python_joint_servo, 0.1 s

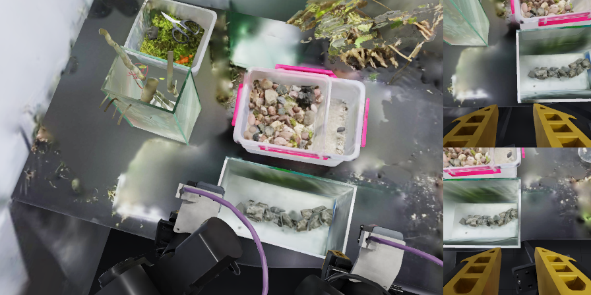R joints 58 51 64 -91 32 69, 139 -173 236, 54 -13 -83, -25 -97 -2, 34. L joints -51 65 67 -65 -19 -32, 199 65 227, 52 -13 -84, -26 -96 -2, 33. Camera 148 -6 863, 27 6 -96, 1 -100 -6
right.servo_j([1.007, 0.882, 1.121, -1.590, 0.551, 1.198])
right.gripper.move(0.034)
left.servo_j([-0.897, 1.131, 1.163, -1.139, -0.336, -0.552])
left.gripper.move(0.033)

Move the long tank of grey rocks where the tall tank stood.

finish()
